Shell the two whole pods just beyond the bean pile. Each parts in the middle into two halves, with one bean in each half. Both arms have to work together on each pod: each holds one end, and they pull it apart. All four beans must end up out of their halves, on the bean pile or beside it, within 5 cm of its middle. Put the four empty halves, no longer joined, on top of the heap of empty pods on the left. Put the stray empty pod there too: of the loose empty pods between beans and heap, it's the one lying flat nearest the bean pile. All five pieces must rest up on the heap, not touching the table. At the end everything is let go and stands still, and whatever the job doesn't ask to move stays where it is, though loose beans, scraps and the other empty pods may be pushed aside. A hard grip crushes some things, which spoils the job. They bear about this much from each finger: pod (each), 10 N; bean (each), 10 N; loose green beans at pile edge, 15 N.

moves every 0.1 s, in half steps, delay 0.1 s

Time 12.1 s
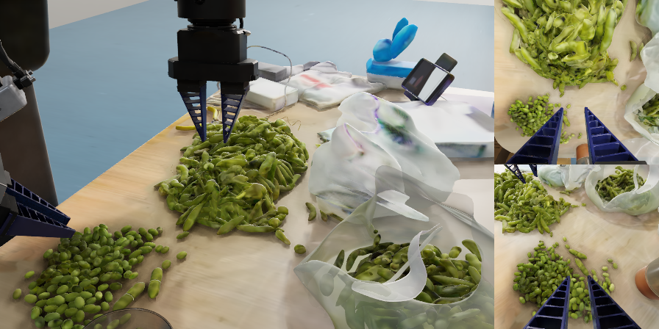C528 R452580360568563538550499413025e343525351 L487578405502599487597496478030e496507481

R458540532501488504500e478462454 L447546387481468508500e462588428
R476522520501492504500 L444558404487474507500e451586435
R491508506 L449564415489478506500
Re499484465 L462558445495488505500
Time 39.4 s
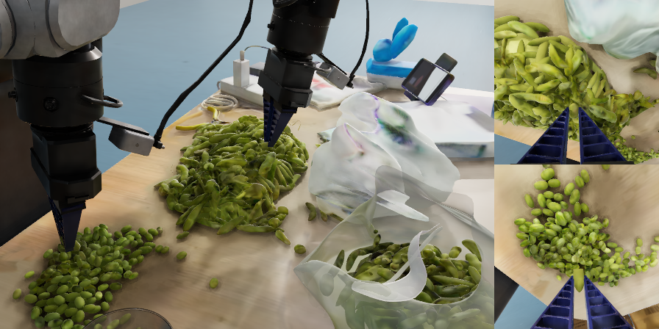C528 R446596371495600497556500417015e429518317 L509593438484599494535500406015e495496494

R535446511506498490500 L500500500500500500509
R560436542514498479500 L503472503500500500506
R571440575522498469500e531472503 L506444507
R572454597525496464500e530486514 L525420523
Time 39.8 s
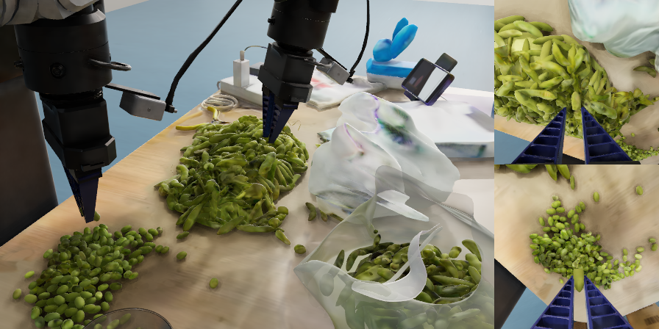C528 R454586377506600505556501417015e431515317 L509589438484599494535500406022e494494496

R569466600525494464500 L539410541
R560478606526496468500 L557426555500500498540
R558486606526498468500 L562448560500500500540
R556496609526496468500 L551472555500498500533
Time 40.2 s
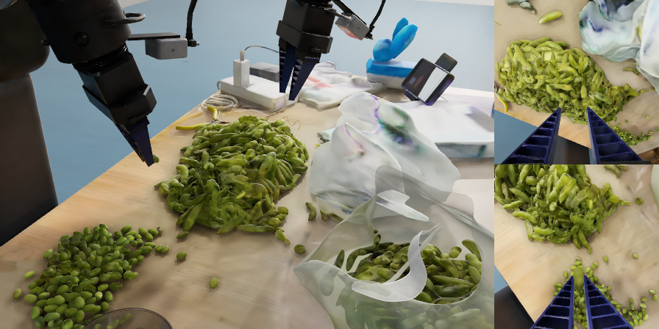C528 R469579399532592524559501419015e435516323 L518573447484598494533500406046e493485500

R554504607524496468500 L541484538500498498514
R551514606524498468500e477560554 L519494521500498500505e498508502
R551520606524498468500e467564556 L506498507e498510500
R547534602520498477500
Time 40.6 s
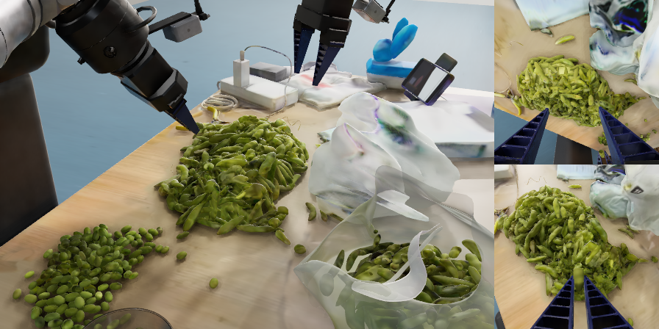C528 R482578423553574541561500421015e434526333 L525570454484599494535500406069e493484501

R548542600515498483500
R544556581506500490500
R534568564
R524560536
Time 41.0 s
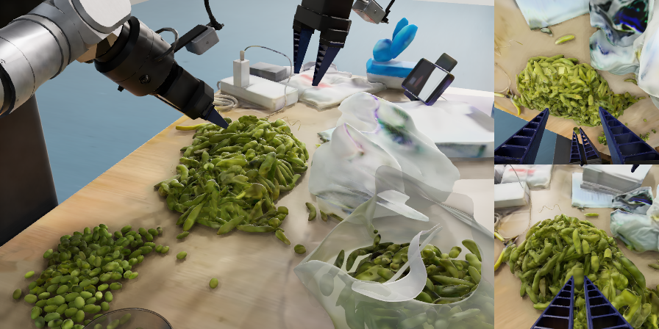C528 R492587443560564549563501422015e432533347 L525570454484599493535499406069e493484502

R514552515
R505532503
R500512500
hold
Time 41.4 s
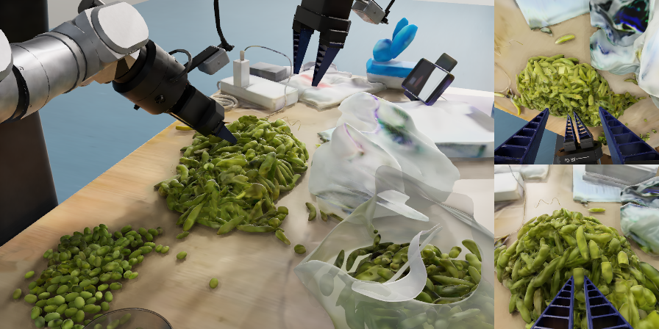C528 R494595446560564548562500422015e432535353 L525570454484598494535500406069e493484502

hold
R500502498500502500509
R500502498500502500509
R498500500500500500506
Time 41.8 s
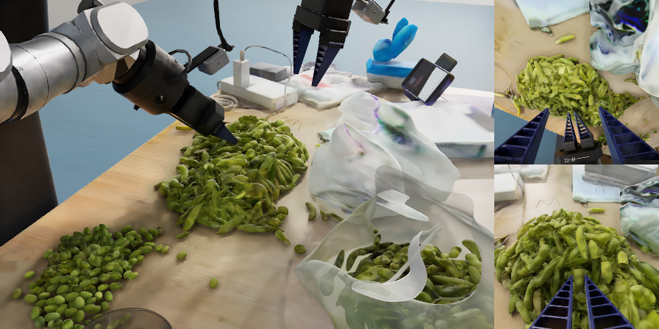C528 R494595446560564548562500421020e432535354 L525570454484598494535500406069e493484502

hold
hold
hold
R495474487
R490446473
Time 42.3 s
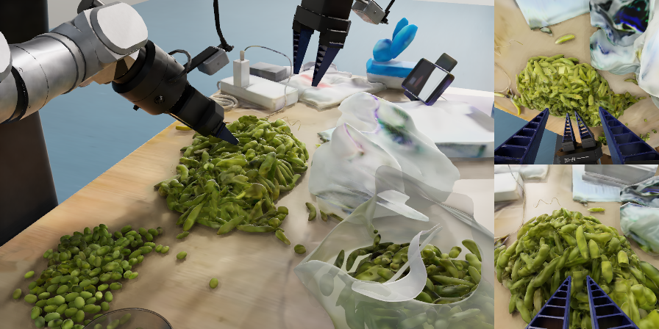C528 R494594446560564547562500421022e432535352 L525570454484598494535500406069e493484502

R494420444500504500500
R495410421502508500500
R504416403502516498500
R508426394502524498500
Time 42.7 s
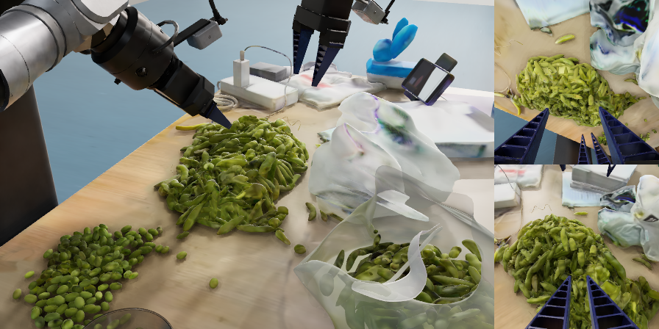C528 R492580432562565544558500418022e431531340 L525570454484598494535500406069e493484502

R511440387502526498540
R512448383502526500540
R513456379500528500533
R517460378502528498514e455486444
